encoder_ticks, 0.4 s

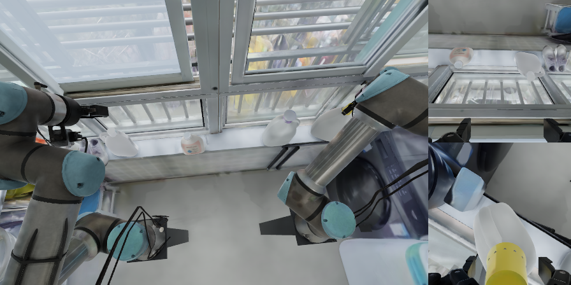R joints 43 -46 90 -135 -87 -78, 572 -748 301, 5 3 -100, -51 86 0, 79. L joints 72 -126 113 -102 -81 -16, 370 418 773, 45 2 -89, -2 100 1, 88. Camera -7 56 1339, 40 -2 -92, -9 -100 -1
2540,1527,3073,512,1056,1164,79,2872,612,3332,886,1125,1862,88

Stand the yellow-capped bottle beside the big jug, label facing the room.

2540,1527,3073,511,1057,1164,24,2872,612,3332,886,1125,1862,88
